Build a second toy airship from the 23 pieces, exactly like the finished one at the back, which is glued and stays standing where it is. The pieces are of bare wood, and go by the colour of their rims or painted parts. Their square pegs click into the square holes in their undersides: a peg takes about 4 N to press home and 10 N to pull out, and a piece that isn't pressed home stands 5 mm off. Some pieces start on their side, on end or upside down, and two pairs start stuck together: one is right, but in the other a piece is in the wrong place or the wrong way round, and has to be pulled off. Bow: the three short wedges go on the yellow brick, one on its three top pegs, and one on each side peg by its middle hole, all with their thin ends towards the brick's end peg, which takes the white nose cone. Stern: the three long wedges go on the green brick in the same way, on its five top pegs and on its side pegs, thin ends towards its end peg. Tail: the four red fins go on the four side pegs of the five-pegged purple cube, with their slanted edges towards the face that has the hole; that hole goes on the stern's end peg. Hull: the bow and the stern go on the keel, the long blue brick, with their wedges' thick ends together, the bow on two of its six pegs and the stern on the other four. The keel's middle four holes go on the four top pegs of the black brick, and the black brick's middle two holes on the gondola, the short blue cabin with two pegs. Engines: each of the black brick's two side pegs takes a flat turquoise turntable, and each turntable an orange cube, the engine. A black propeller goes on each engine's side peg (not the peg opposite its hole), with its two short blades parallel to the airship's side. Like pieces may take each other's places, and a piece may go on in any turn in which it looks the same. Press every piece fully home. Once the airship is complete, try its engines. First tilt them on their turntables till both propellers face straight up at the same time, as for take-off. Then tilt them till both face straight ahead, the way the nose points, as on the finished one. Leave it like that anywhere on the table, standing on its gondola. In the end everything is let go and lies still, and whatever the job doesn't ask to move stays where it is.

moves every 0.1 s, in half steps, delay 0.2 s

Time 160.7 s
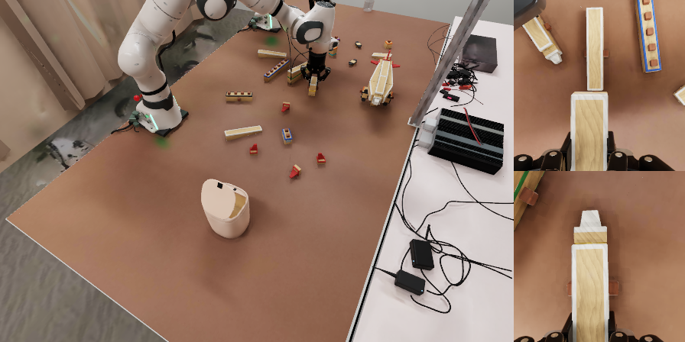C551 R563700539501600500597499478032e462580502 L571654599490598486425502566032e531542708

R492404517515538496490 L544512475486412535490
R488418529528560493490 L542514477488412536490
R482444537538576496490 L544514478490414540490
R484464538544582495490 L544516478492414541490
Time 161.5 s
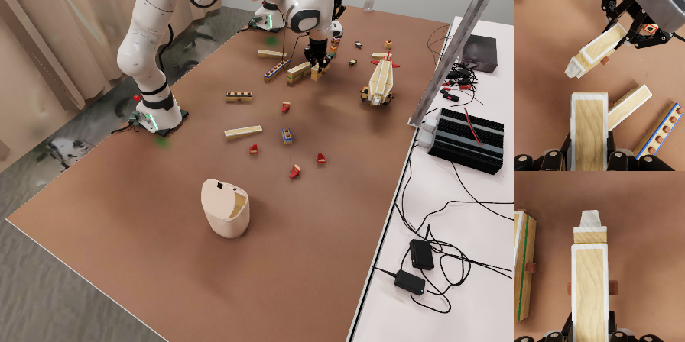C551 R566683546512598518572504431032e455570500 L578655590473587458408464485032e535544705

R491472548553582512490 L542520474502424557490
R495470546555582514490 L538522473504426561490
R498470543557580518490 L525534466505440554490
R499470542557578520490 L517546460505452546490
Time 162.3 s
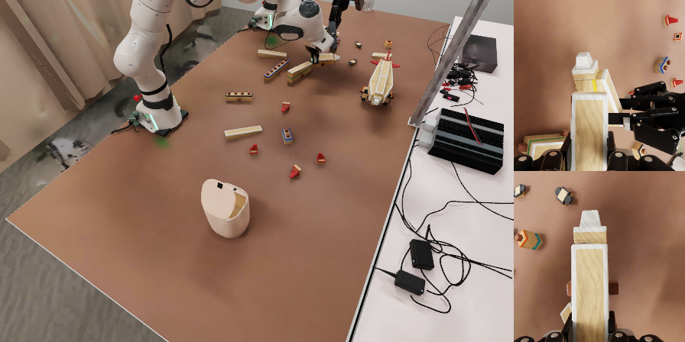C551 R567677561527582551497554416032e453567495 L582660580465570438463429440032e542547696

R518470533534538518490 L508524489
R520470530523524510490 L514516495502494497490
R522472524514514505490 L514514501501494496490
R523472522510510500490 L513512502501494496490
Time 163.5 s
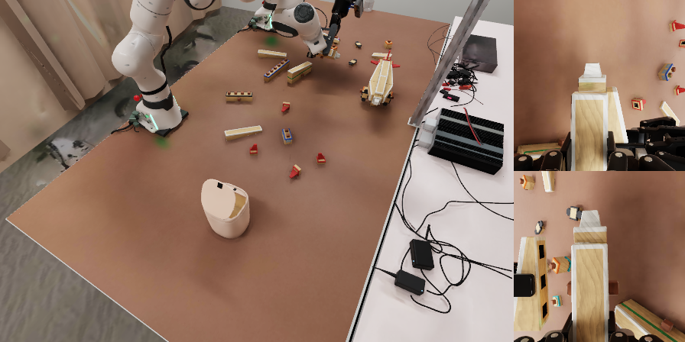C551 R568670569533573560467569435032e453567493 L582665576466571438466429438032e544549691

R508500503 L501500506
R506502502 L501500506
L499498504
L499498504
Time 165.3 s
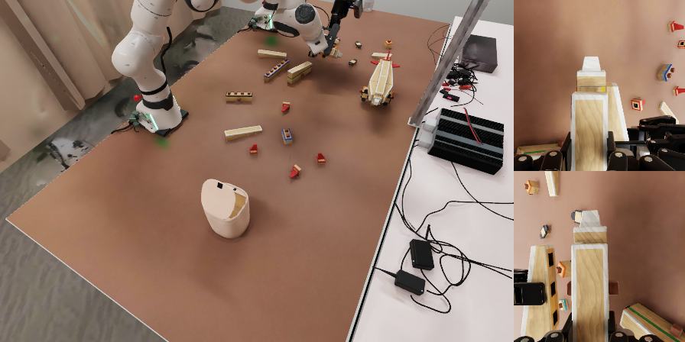C551 R570669570534571562466570438032e454568493 L582666577466570437466428439032e544549691

L497516490
L497518490
L498518489
L498518489
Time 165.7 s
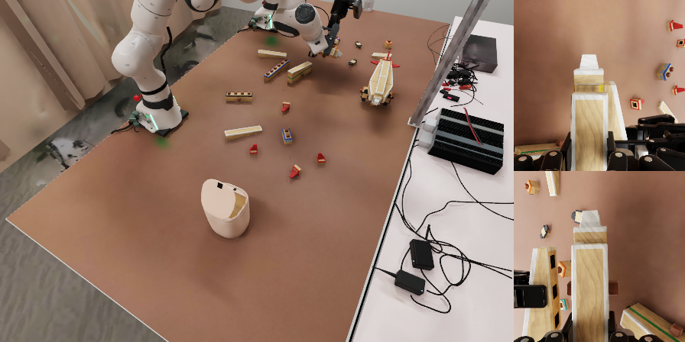C551 R570669570534571562466570437032e454568493 L581666576465570437466428439032e543550690

L500518490
L501516488
L501516488
L501516488
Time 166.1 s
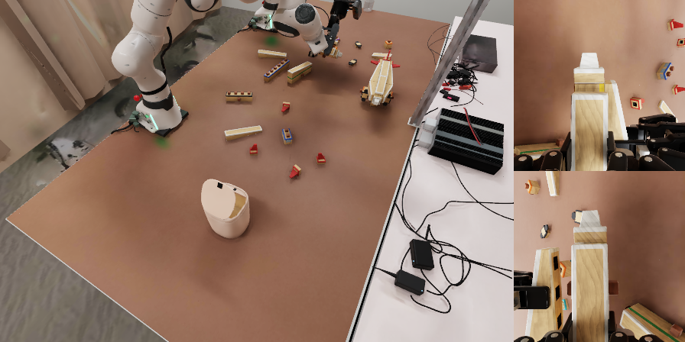C551 R570669570534571562467570437032e454568493 L581666576465570437466428439032e544550690

L502514487
L502510487
L504506485
L506502489
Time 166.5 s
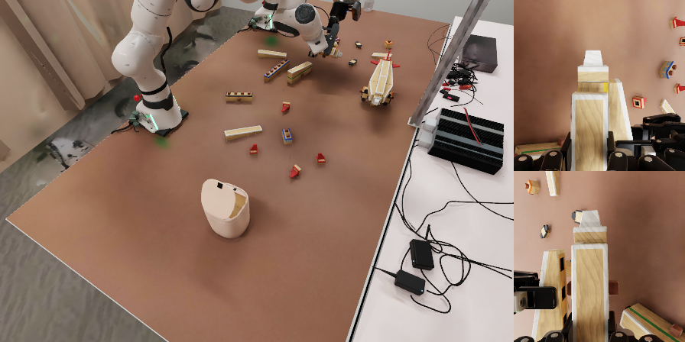C551 R570669570534571562467570437032e454568493 L580668576465570438466428439032e544550689

L505500494
L504500495
R496498502
R496498502 L501500496
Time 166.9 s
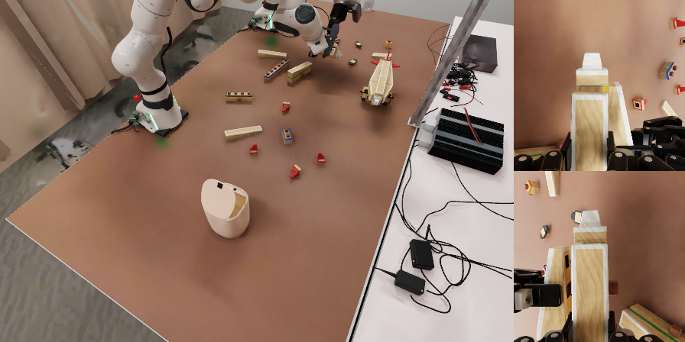C551 R570669570534571562467570437032e454568493 L580669574465570438466428439032e545551688

R496498502 L500502497
L498504496
L496506495
L500504497
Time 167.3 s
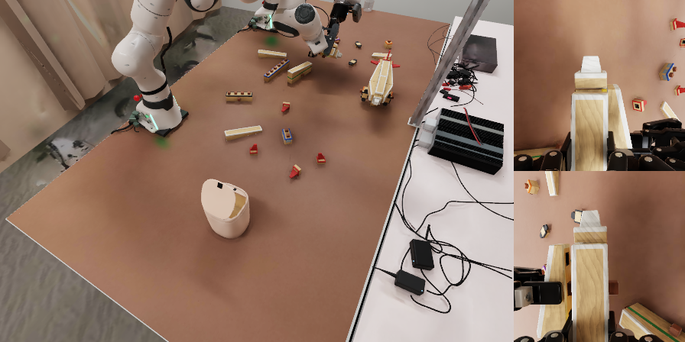C551 R570669570534571562467570437032e454568493 L580669574465570438466428439032e545551688

L501504498
hold
hold
hold
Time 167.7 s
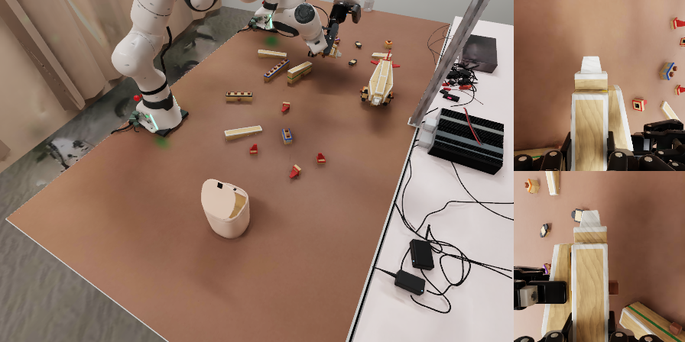C551 R570669570534571562467570437032e454568493 L580670573465570438466428439032e545551687

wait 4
L498508493
L492516487502500501490
L486526482
R500498503 L483532480502502504490
R502494507 L480536477499504504490
R504492508 L478538476499504504490
R506488509 L475538476499506504490
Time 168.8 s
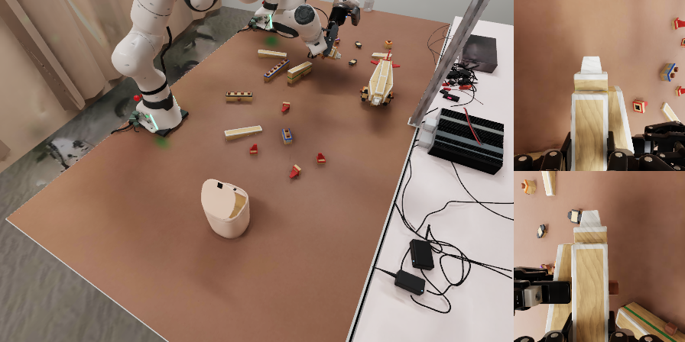C551 R569670569534572561466570437032e454568493 L579672571465570437467428439032e546553685

R506482515 L472542474500506507490
R508478519 L473538480501506506490
R508474523 L475534484501506506490
R510470527504498495490 L475528486502504504490
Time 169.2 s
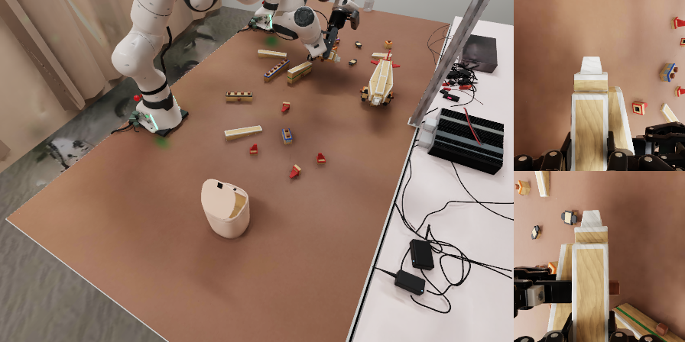C551 R569673567533573560465569436032e454568493 L578675569464568437467427440032e547554683

R510468530504498495490 L476526489502504504490
R510468530505498494490 L486506502503502502490
R510468530505498494490 L496488515506502499490
R510468530505498494490 L505470526507500498490
R508470529505498496490 L514456538508498496490
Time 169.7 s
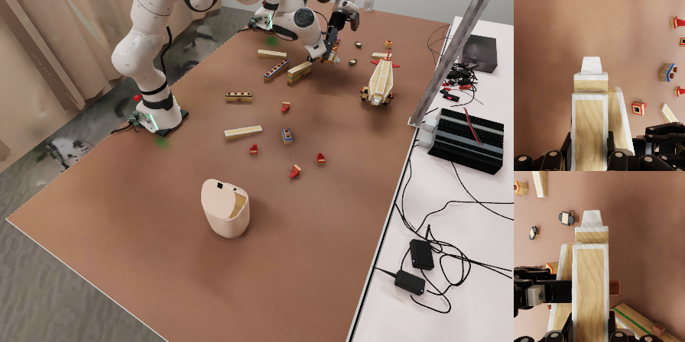C551 R569673566533573560465568436032e454568493 L578675568464568436467427440032e547555682

R506476529505498496490 L515452544508498496490
R501486526 L515456546508496496490
R496498519 L510468540507496498490
R493508512 L506480532508496499490
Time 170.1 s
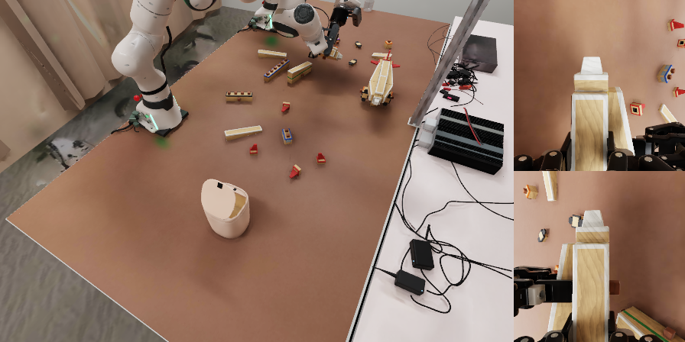C551 R571669568536571560467570437032e453567493 L580671570465569437466427440032e546553685

R492514504 L500496517507498500490
R494516501 L497508508506500502490
R493516500 L495508506
R494516498 L498506506
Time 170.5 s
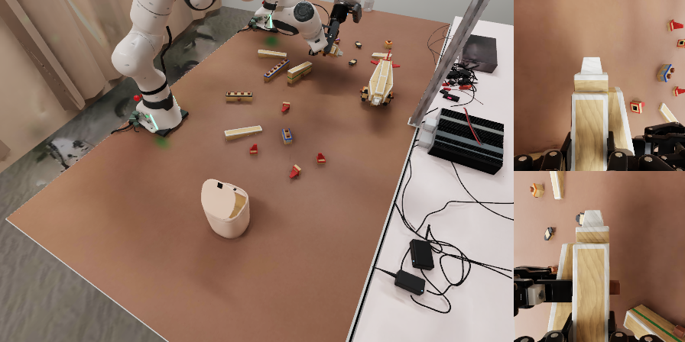C551 R571667570536570561467571438032e453567493 L580669572465569437466428440032e545552687

R496512499 L498502506
R497508498 L499498504
R498506496 L500496503
R498504496 L500494503
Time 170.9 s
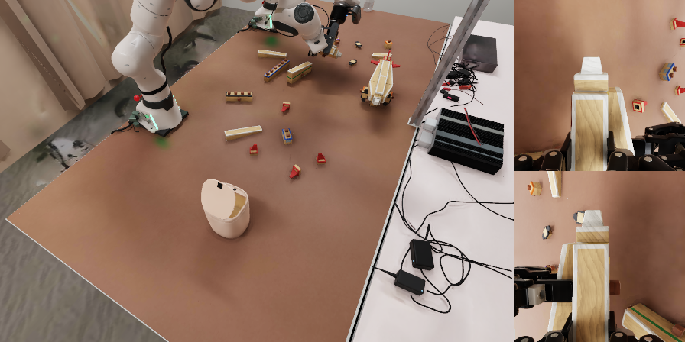C551 R570669570535571562467571438032e453568493 L580671572465570437466428439032e545552686

R498504496 L500494503
R498504496 L500494503
R498502496 L500494503
R499502494 L502492501
R499502494 L503492502
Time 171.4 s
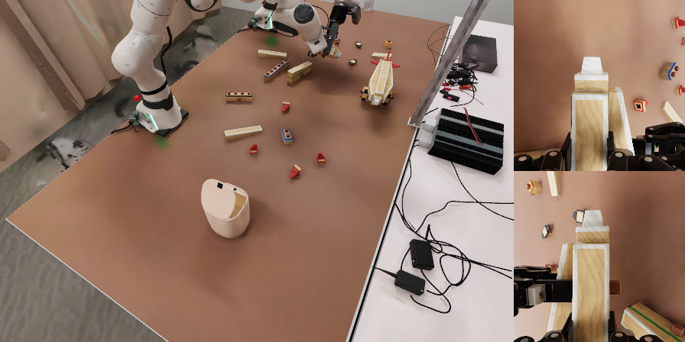C551 R570669570535571562467571438032e454568493 L580671573465570438466429439032e545552686

R501502496 L503492502
R500502497 L502494501
R500502497 L502494501
R500502497 L502494501
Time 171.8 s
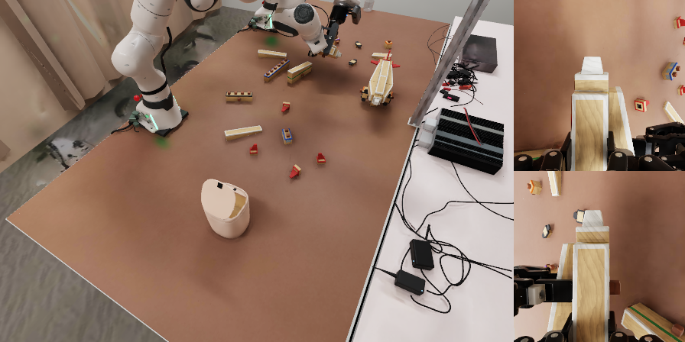C551 R570669570535570562467571438032e454568493 L580671573465571439466429438032e545552686

R500502497 L501500498
R500502497 L500504497
R500502497 L500504497499500502514
R500502497 L500504497499500502513
R500502497 L500504497499500502513
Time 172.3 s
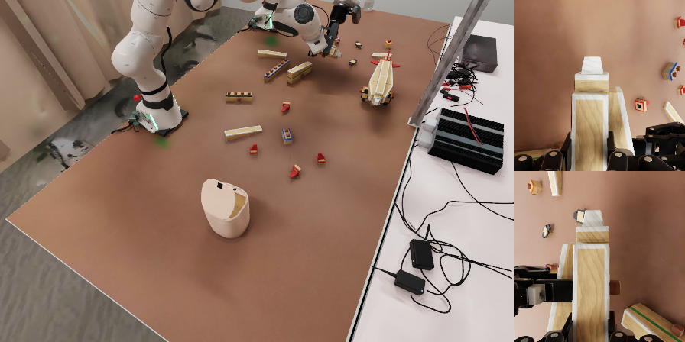C551 R570669570535570562467571438032e454568493 L580671573465571439466429438032e545552686

R501502496 L500504497499500502507
R509496492 L490512500
R514492491 L484514501
R514492491 L484514501
